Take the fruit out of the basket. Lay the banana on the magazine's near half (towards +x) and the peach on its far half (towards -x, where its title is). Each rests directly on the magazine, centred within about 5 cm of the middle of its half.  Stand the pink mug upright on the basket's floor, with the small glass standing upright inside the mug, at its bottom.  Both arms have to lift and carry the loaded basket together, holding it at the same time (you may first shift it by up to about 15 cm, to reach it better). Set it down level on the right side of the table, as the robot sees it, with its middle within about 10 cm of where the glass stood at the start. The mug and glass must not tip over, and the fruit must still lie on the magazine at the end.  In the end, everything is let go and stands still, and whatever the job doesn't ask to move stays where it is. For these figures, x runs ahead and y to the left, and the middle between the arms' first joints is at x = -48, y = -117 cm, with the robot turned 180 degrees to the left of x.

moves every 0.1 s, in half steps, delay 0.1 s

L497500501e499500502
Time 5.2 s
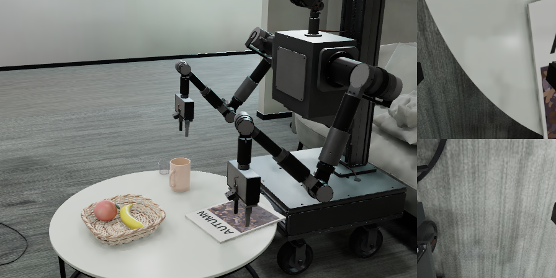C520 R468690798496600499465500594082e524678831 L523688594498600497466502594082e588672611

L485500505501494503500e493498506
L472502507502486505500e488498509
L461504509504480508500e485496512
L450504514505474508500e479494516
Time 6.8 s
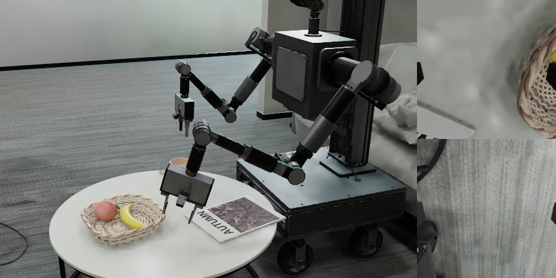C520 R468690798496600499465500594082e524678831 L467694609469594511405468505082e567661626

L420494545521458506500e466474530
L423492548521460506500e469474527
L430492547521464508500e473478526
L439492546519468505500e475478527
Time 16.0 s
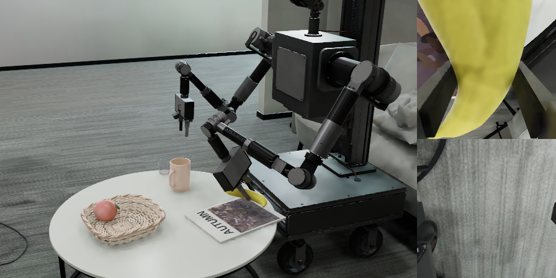C520 R468690798496600499465500594082e524678831 L537700658553585503548467581034e569659609

L501528498503500499500
L501522498
L502518501e511516517
L502518501e510518521
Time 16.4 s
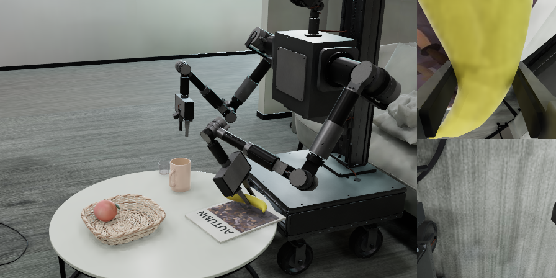C520 R468690798496600499465500594082e524678831 L537706658553585504548466581034e571660610

L501514503
L500508500
L499508502
L500508500
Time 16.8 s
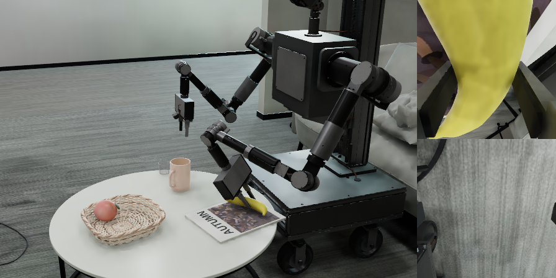C520 R468690798496600499465500594082e524678831 L537708658553585504548466581034e572662611

L500504500500500500514
L500500500500500500512e502508511
Le502508511
hold
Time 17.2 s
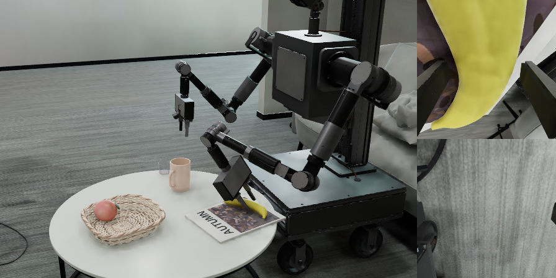C520 R468690798496600499465500594082e524678831 L537708658553585504548466581046e572662612

hold
hold
L485478499
L469454497
L455448496503492510536
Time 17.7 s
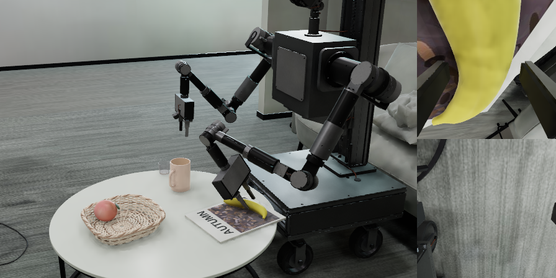C520 R468690798496600499465500594082e524678831 L534704658553585504548466580046e571661612

L449454494506486519536
L446460491509482527511
L446464491509480527500
L447464489509480527500
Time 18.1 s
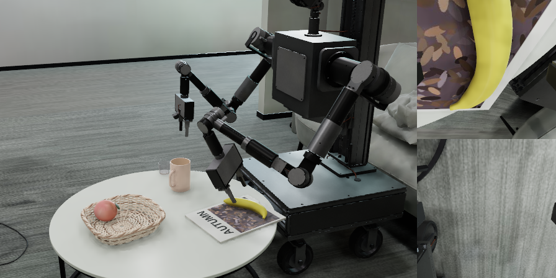C520 R468690798496600499465500594082e524678831 L523695657537592515544469584082e569659610

L447464489509480527500
L447464487509480527500
L447464489509480527500
L447464489509480527500
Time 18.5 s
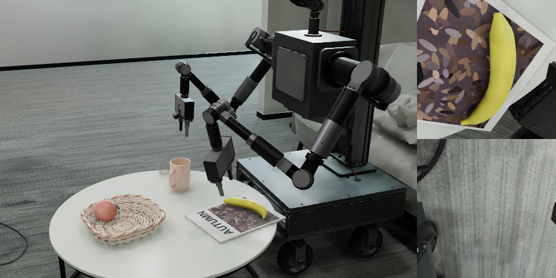C520 R468690798496600499465500594082e524678831 L511687655514596526537471588082e572658606

L447464489511480528500
L472482494505490515500
L497498497
hold
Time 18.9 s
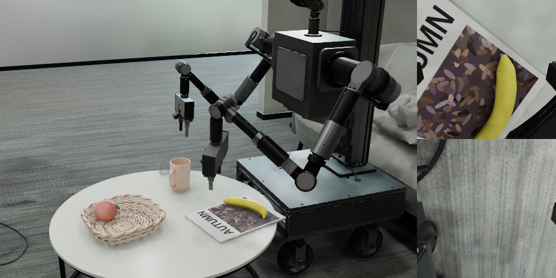C520 R468690798496600499465500594082e524678831 L503682653499595531533471590082e573659604

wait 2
L496500501502498501500e499502502
L478504507505496504500e499502504
L457508512508492507500e498500506
L439510514511490510500e495500509
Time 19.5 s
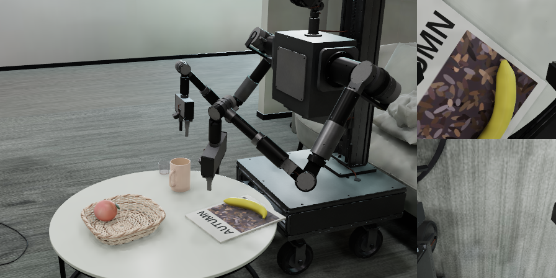C520 R468690798496600499465500594082e524678831 L499683654496594534530469590082e573659605

L420512515513486516500e493500512
L405514514515484518500e493500514
L392516509515482518500e489500517
L386516503516480521500e489500517
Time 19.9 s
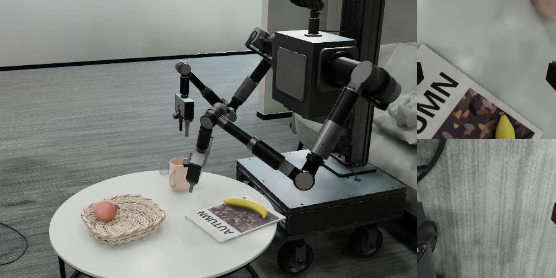C520 R468690798496600499465500594082e524678831 L479687657479588542524463590082e572660607

L381516495514478524500e491502518
L378518485512476526500e491502520
L382518478510478525500e491500520
L385520471509478527500e490500522
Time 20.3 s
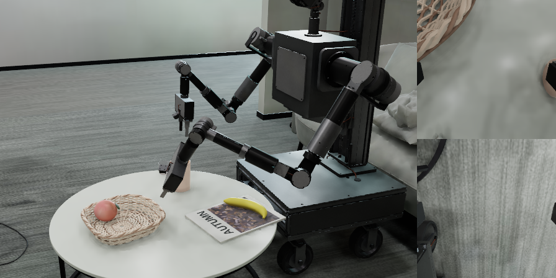C520 R468690798496600499465500594082e524678831 L452690655455577545516458589082e570660611

L396518464506478525500e492500521
L408520460504480523500e491500518
L419520460503482522500e493500519
L432518458501482522500e494500517
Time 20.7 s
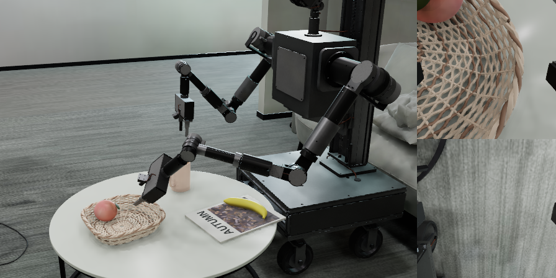C520 R468690798496600499465500594082e524678831 L430694646434564538510457590082e568660615

L442518462499484519500e494500515
L455518466499486515500e494500515
L467512475498490512500e496500511
L477510481499494508500e497500508
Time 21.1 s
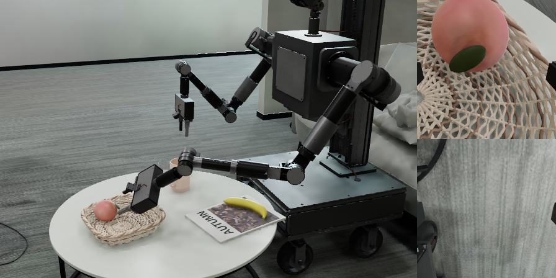C520 R468690798496600499465500594082e524678831 L419697638422555530506459591082e567660618

L487506489501496504500e498500506
L495502496e499500502
hold
hold
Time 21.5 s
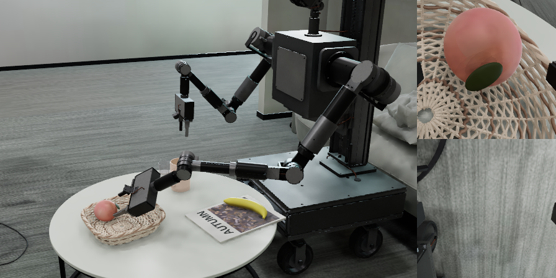C520 R468690798496600499465500594082e524678831 L417698637420553529506459591082e566659619

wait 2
L490506503
L481514506
L478514507
L478514509497500501500
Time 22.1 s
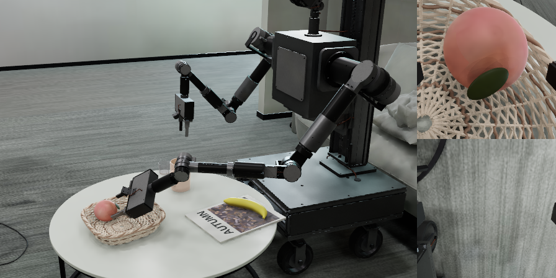C520 R468690798496600499465500594082e524678831 L414700637420553528505459591082e564657620

L478514507
L478514509
L485508505e481478493
L485508505e481476493
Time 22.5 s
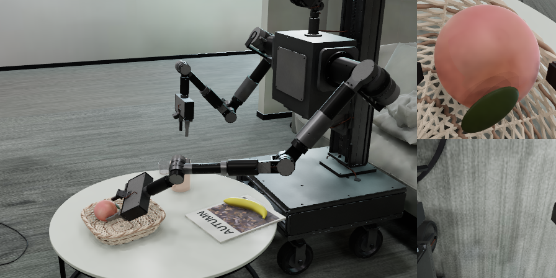C520 R468690798496600499465500594082e524678831 L410702640420553528506460592082e559652622

L480512508
L479512510
L485506507
L490504505
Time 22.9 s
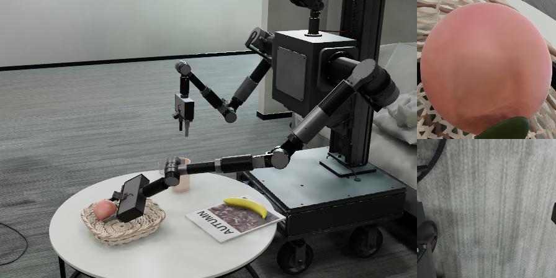C520 R468690798496600499465500594082e524678831 L407705640420553528505460592082e554647622

L493504502
L492502504
L495502502500500500484e491484495
L497500501500500500484e495492492
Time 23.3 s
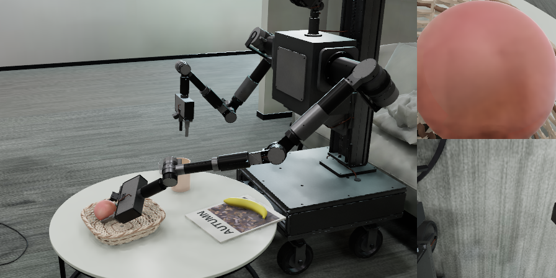C520 R468690798496600499465500594082e524678831 L405706642420553528506460591076e552644623

L502500501498500499491
L501500498500500500492
L500502500500500500492
L500500500500500500492
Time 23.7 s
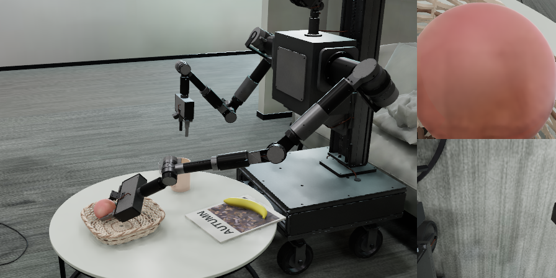C520 R468690798496600499465500594082e524678831 L405706641420553528505460592074e553644622

L507476498
L515452495
L530448494500506500490
L541444494501514498490
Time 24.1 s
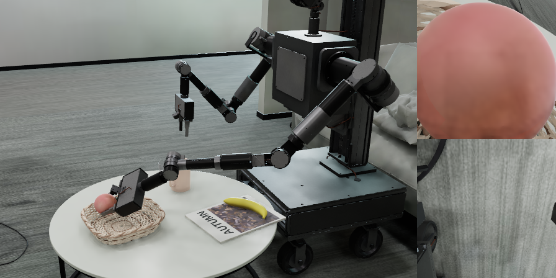C520 R468690798496600499465500594082e524678831 L408696641420553529507460592074e557648617

L550450493500522500490
L553456494499530502490
L555460495500532500490
L557458491500530500490
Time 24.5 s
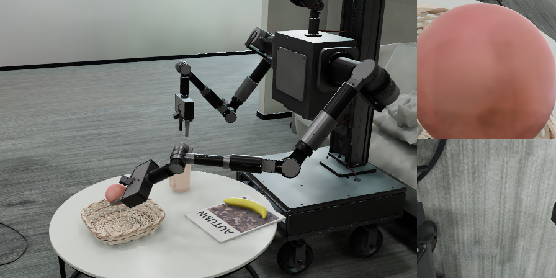C520 R468690798496600499465500594082e524678831 L420688641429554546526460588074e563649606

L555458495501530503490
L557462495499530502490
L556460493500530500490
L556458493500532500490
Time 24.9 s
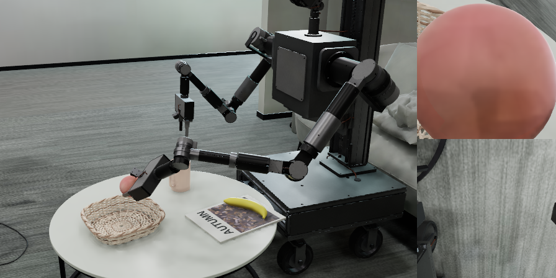C520 R468690798496600499465500594082e524678831 L433680640442553561547460579074e565647598

L530474494500516500490
L504490495
hold
hold
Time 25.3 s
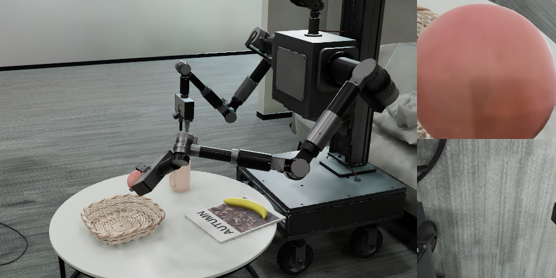C520 R468690798496600499465500594082e524678831 L437676639447554565552461576074e566645594

hold
L513508498502502501490e510510497
L548528492502504501490e541534487
L594552483504508499490e579560476
L638568478504512499490e614574469
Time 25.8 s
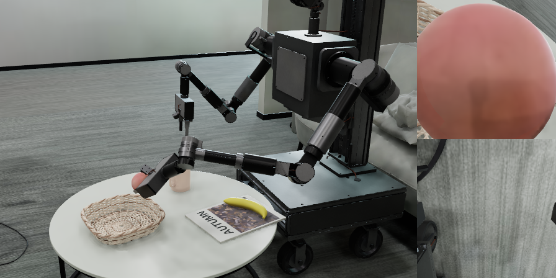C520 R468690798496600499465500594082e524678831 L447681638448552568555459573074e576651592

L668572478503514499490e640576466
L689566484501516498490e657566468
L693554492498518499490e658550470
L675540500496518499490e639530476
